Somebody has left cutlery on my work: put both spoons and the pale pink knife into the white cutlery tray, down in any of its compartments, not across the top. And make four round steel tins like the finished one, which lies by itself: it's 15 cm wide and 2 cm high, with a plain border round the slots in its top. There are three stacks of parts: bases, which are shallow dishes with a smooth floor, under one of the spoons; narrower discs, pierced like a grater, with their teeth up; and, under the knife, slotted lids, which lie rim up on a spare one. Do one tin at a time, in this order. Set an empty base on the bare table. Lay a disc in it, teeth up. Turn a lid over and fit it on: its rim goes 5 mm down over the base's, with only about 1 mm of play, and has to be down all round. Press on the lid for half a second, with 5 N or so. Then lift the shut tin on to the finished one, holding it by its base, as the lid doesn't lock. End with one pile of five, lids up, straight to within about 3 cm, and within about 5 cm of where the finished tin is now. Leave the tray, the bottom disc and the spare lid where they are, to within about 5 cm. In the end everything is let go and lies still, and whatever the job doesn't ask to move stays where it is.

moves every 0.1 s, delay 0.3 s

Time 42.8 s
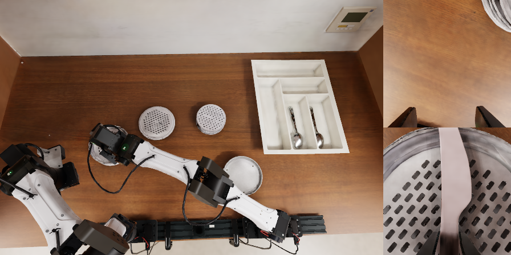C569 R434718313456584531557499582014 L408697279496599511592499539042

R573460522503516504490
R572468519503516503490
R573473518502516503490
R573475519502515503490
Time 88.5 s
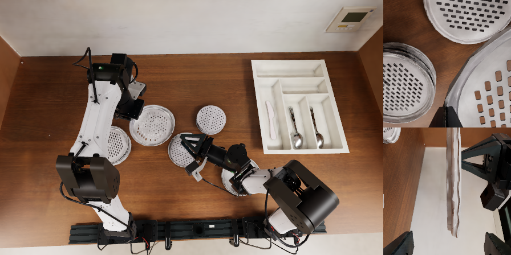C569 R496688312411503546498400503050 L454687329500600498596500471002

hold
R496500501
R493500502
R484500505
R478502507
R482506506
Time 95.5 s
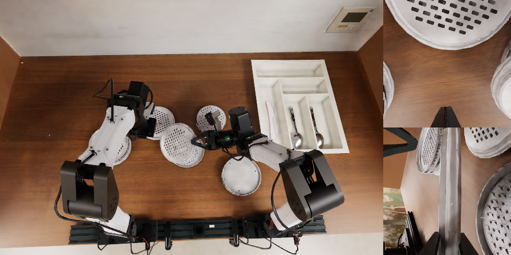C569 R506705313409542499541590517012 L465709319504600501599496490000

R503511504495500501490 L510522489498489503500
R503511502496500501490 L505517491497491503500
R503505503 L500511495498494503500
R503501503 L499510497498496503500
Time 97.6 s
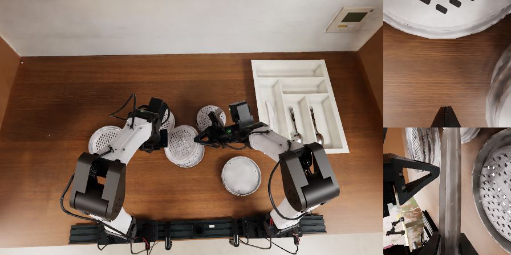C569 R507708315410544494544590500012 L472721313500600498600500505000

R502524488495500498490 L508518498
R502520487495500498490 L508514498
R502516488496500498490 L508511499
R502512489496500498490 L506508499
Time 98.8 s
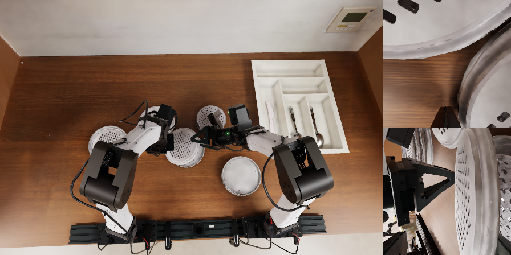C569 R507714315410543495543590502078 L476731313499600498600501505000

R501510493496500499500
R501510493496500498500
R501508494496500499500
R503505494497500499500
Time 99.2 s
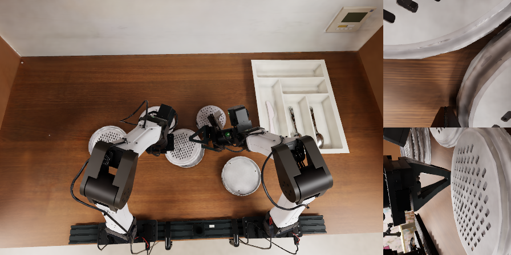C569 R507715315410543495543590503092 L476731313499600498600501505000

R506505495
R512504495
R517502497
R522503498504499496460 L503499501
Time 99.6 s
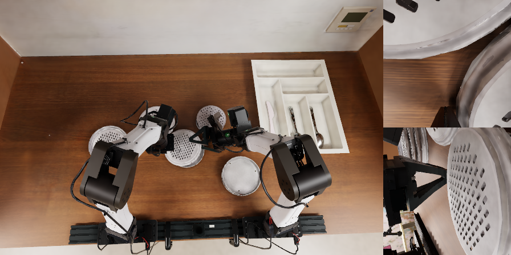C569 R508716314410544494544590500092 L476731313499600497600501505000

R524503499508496494460 L505499501
R526505501514493490475 L509499501
R527505506522490487493 L512499502
R526507507525489485500 L513498504
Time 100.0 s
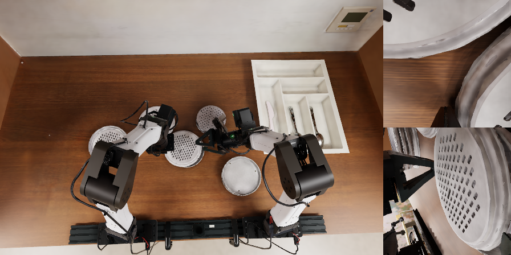C569 R514719312412546491547588494053 L477732313499600497600501505000

R527508507525489484500 L514496506
R522505507522490486500 L511495507
R519502508519492488500 L509495507
R512499508514495491500 L505496506
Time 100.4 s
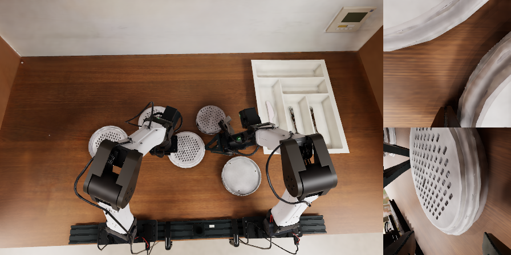C569 R522722310419557490557582510047 L480732312499600496600501504000

R508496507510497494500 L503496506
R505495506507499496500 L501494505
R504494506505499497500 L499492505
R503493505504500497500 L496487506
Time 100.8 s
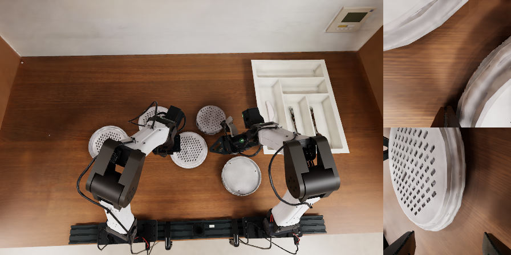C569 R526724311424565492562575523047 L482732312499600497600501505000

R503493506505500498500 L494481506
R502494505504500498500 L498473508503500499500
R501497503 L503466511505500499500
R501499502 L516465514506500498500
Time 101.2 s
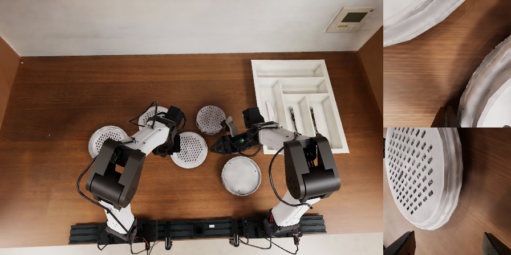C569 R527724312425566493563574526047 L481732311498600494600502505000

L527469514507499498500
L536478512506499498500
L536486509504498498500
L528492507502498499500
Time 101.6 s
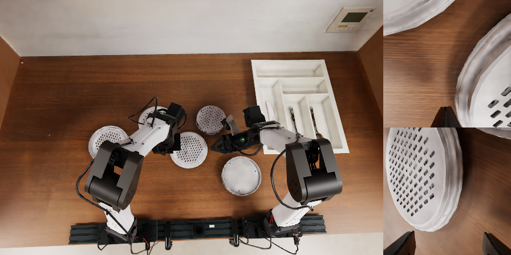C569 R527723312426567494564572527047 L485726312498600495600502504000

L521500504
L518501504
L516501505
L511498506
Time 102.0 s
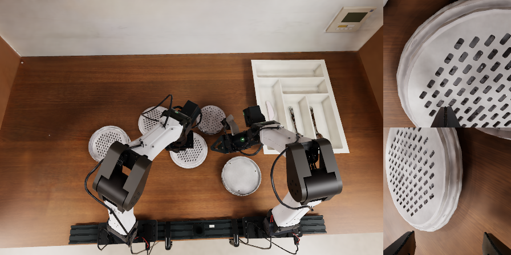C569 R527723312426567494564572527047 L495724313499600497600501503000

L506500506
L504502506
L503504505
L503502505
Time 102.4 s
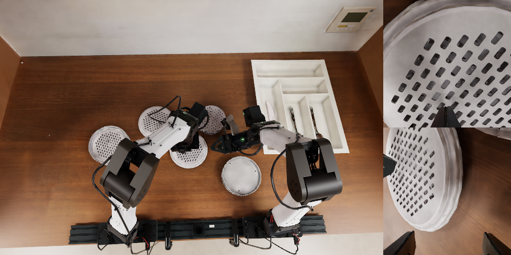C569 R527723312426567494564572527047 L499726313499600496600501504000

L501503503
L501505503
L500505502
L499506500
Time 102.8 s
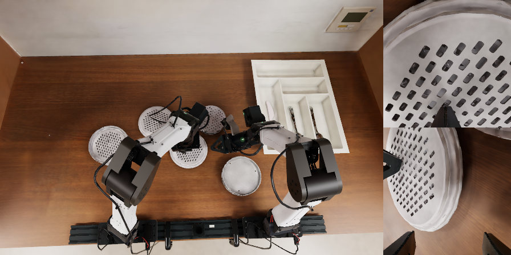C569 R527723312426567494564572527047 L499727314499600497600501505000

L499506500
L499506499
L498506498
L498506498
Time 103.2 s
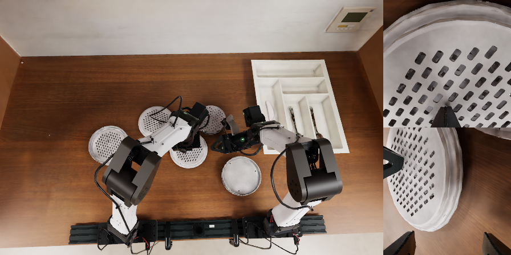C569 R527723312426567494564572527047 L500727315500600498600500505000

L498506498
L498506498
L498505498
L498505498
L498505498
L498505497
L498505497
L498505497
L498505497
L498505497
L498505497
L498501497
L498498497
L497488497499500499500
L496478498498500497500
L489467499497502485500
L486456504498505472500
L479449506503507460540
L480450502507511453540
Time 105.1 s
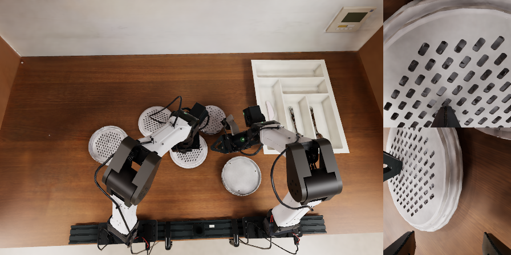C569 R527723312426567494564572527047 L499727312502600493600499505000

R498500501 L484460497514514452524
R496501501500501500500 L488467496519515452500
R491503503500503500500 L494480495520514461500
R487504504499504500500 L498489497521512468500
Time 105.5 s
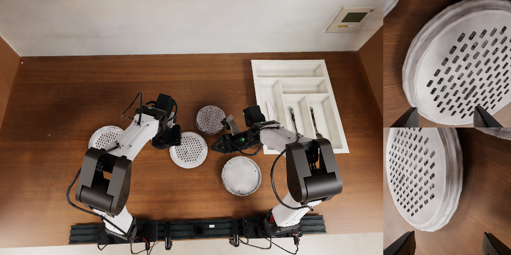C569 R527723313426567494564572527047 L488717315541591496591459505041

R485507501496505500500 L503500497516510478500
R483510498495504499500 L504508497511507486500
R486515496494504498500 L504515499507505492500
R489520493493504497500 L502520498503503495500
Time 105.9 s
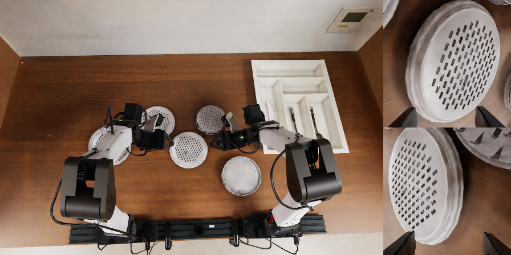C569 R525722317425566500563572529047 L484718314568573505573432490042

R495523491492503497500 L500516499502502497500
R498526488491502496500 L499512500502501497500
R500525486492502496500 L499506501503501497500
R500522487493501496500 L498502501503501498500
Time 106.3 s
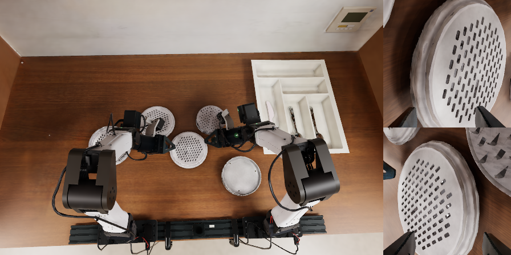C569 R521721319424564503563573529047 L486726313572569505569429485042

R500521486493501496500 L498497501503501498500
R500520486493500496500 L498497501
R500520486493500496500 L498497501
R500520486494500496500 L498497501
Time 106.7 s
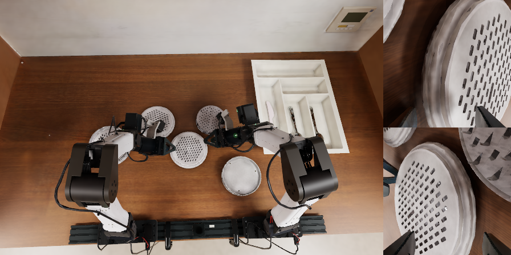C569 R521722319424565503563573527047 L486728313573568506568429485042

R501517488495500497500 L497497501
R501510494497500498500 L498497501
R500504499 L499497501
L500497500
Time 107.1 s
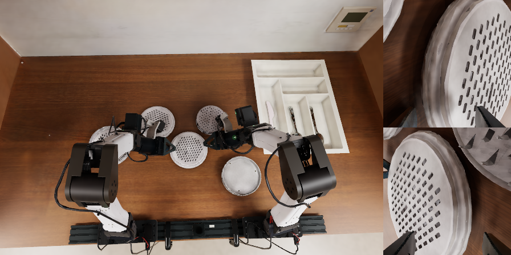C569 R521726316425567500565573524047 L486728313573568506568428484042

L500497501
L500497501
L500498501
L500498501
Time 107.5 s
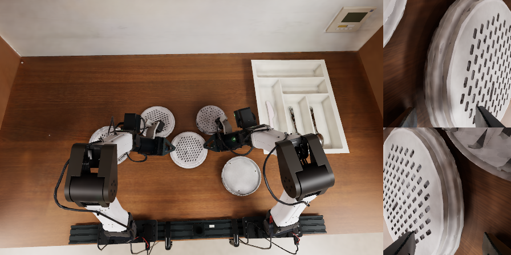C569 R521728316426567499565572523047 L485728313573568506568428483042

L500498501
L500498501
hold
hold
L500498501
L500498501
L500498501
L500498501
L500498501
L500498501
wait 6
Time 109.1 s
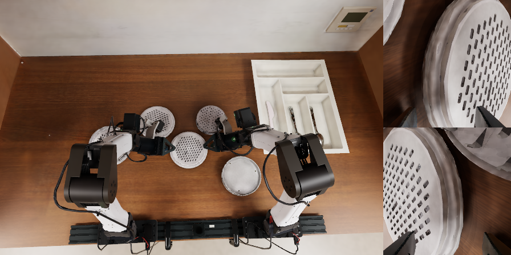C569 R520728316426567499565572523047 L485727313574567507567428483042

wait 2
R498500498 L501501499
R496500496500499500500 L503501499499501501500
R493500494500497499500 L505502497499502501500
R492501492500497499500 L507503496499503502500
R493501493500497499500 L507503496500503502500
R495502494500498498500 L508503496500503502500
R495502495500498498500 L507503496500503503500
R496502495 L507504496499503503500
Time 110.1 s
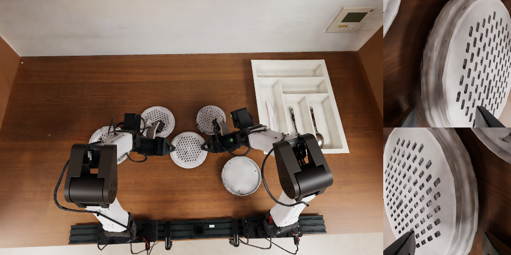C569 R517727314426567496564572525047 L486728313574567505567428482042

R497501496501499498500 L506503496499503503500
R497501496500499499500 L506502496500503502500
R498500497 L505501498
R499500497 L505501499
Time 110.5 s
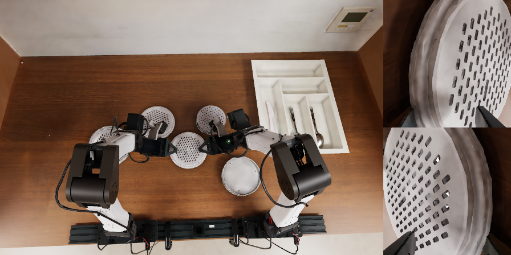C569 R516728312427568495565571527047 L487728311573569503568429481042

R499500497 L505501499
R499500497 L505501499
R499500497 L505501499
R499500497 L505501499
R499500497 L504501499
